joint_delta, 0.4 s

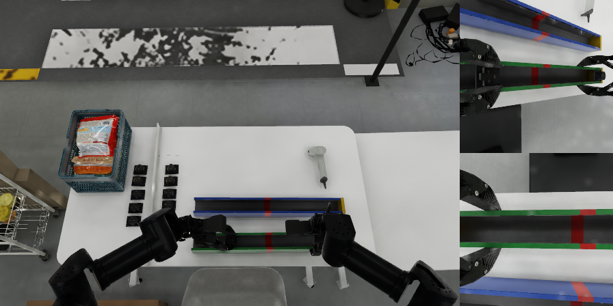R joints -26 -52 59 -104 25 47 65, 351 -286 46, 0 1 -100, 100 -3 0, 62. L joints -42 41 -75 -96 17 26 -38, 360 5 80, -2 -62 -79, -100 3 0, 32. Camera 70 6 1362, 45 0 -90, -4 -100 -1

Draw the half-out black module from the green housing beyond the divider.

R500500500500500500500459 L528570532505489432463468
